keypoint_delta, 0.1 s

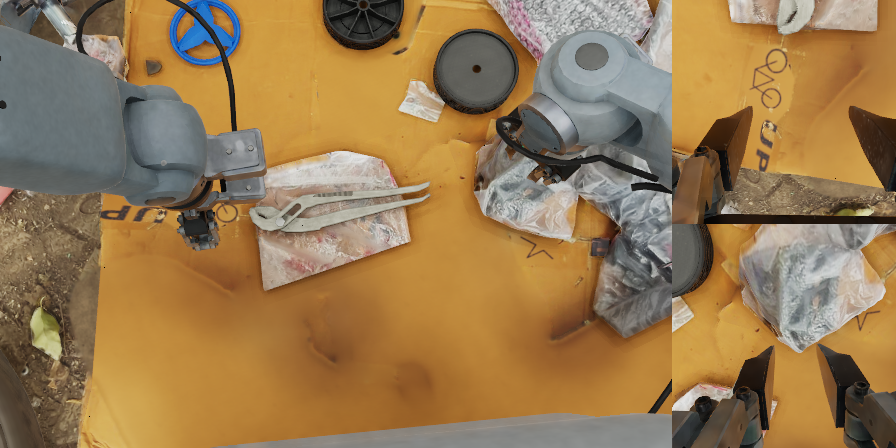R 220 1051 254, 0 100 0, 65 0 -76, 29. L -151 1059 201, 2 100 0, 17 0 -99, 63. Camera 1193, 0 99 17, 100 0 0

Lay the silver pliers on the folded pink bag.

done
